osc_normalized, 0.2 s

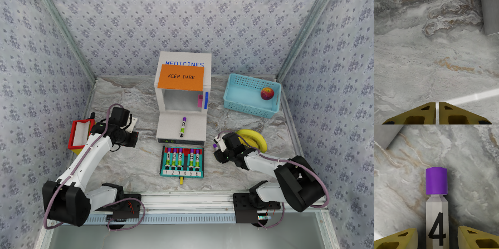R 235 -169 17, 45 28 -85, 52 -85 0, 29. L 245 249 141, 33 -8 -94, -22 -98 0, 0. Camera -161 -1 978, 50 0 -86, -1 -100 0

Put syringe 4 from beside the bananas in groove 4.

[0.000, 0.000, 0.000, 0.000, 0.000, 0.000, 0.44, -0.002, 0.004, 0.005, 0.004, 0.007, 0.007, 1.00]
